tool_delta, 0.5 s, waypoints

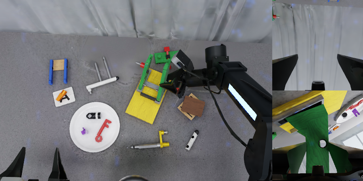R 102 656 245, -83 55 11, -41 -46 -79, 45. L -241 518 4, 2 11 99, -100 4 2, 83. Camera 768, 0 95 31, 100 0 0

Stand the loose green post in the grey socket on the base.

R500496502500497500455 L500500500
